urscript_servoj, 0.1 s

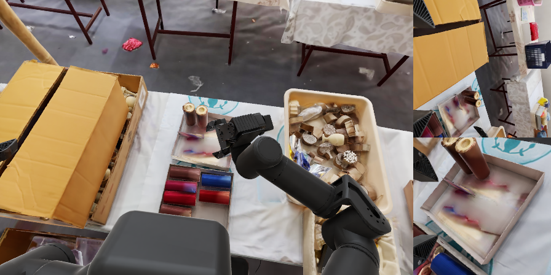R joints -55 -34 63 -114 -159 -38 -74, 457 -2 154, 18 39 -91, -83 -44 -35, 78. L joints 64 49 120 -135 84 76 -42, 266 435 446, 75 -32 -58, -39 -92 1, 108. Camera 99 -52 923, 44 9 -89, 20 -98 0
servoj([-0.9604, -0.5900, 1.1079, -1.9899, -2.7698, -0.6630, -1.2990]) # right
rq_move(71) # right
servoj([1.1185, 0.8531, 2.1009, -2.3629, 1.4665, 1.3191, -0.7380]) # left
rq_move(0) # left

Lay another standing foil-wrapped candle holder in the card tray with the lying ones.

servoj([-1.0045, -0.5723, 1.1324, -1.9101, -2.7485, -0.5437, -1.2712]) # right
